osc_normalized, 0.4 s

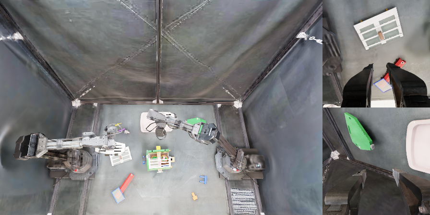R 246 -95 143, 17 -63 -76, 23 77 -59, 43. L 25 246 166, 0 0 -100, 0 -100 0, 21. Camera -208 8 1243, 44 -2 -90, 0 -100 3

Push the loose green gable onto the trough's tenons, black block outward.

[0.114, -0.197, -0.170, -0.054, 0.225, -0.141, -0.39, 0.000, 0.000, 0.000, 0.000, 0.000, 0.000, 0.31]
